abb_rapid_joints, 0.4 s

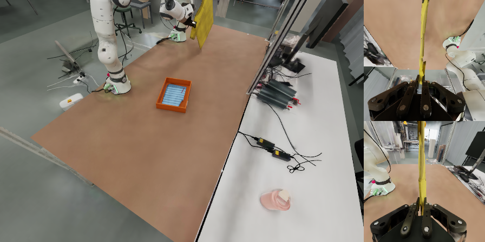R joints 39 11 31 -115 69 179 -84, 322 145 341, 22 79 -57, 98 -17 13, 16. L joints -32 4 -25 -68 35 41 53, 334 312 608, -2 62 -79, -100 -2 0, 11. Camera 873 -1142 877, -24 53 -81, 88 48 5
T_ROB_R: MoveAbsJ [39.4,11.3,30.9,-115.3,68.9,179.0,-84.5], vmax, fine, tool0;
T_ROB_R: g_MoveTo 15.9;
T_ROB_L: MoveAbsJ [-31.8,3.9,-25.2,-67.7,34.7,41.4,53.1], vmax, fine, tool0;
T_ROB_L: g_MoveTo 11.3;

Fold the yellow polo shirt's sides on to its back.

T_ROB_R: MoveAbsJ [40.0,11.4,30.9,-115.3,69.2,180.6,-84.5], vmax, fine, tool0;
T_ROB_R: g_MoveTo 0.0;
T_ROB_L: g_MoveTo 0.3;
